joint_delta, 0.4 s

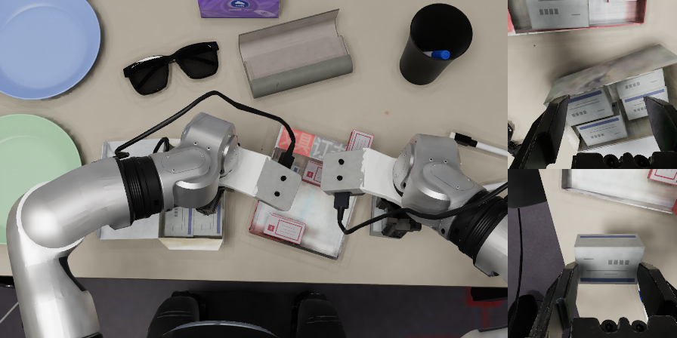R joints -105 -72 103 -13 41 46 62, 243 -180 96, -11 1 -99, 99 -10 -11, 48. L joints -104 37 -94 1 -26 48 -67, 281 41 77, -1 0 -100, -94 35 1, 67. Camera 94 -10 905, 24 1 -97, 3 -100 0

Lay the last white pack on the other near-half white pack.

R521452549619393281613489 L487326511691500507472501
